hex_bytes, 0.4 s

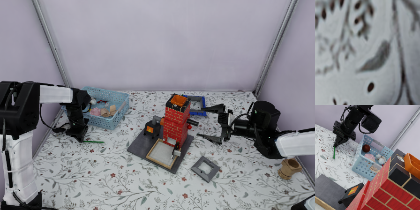R 158 465 461, -95 6 29, 21 -55 81, 91. L -356 660 546, -9 99 -7, 5 7 100, 5. Camera 678, 0 64 77, 100 1 0

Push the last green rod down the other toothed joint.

8008008008008008000516FE8014F864A99D91EFFF
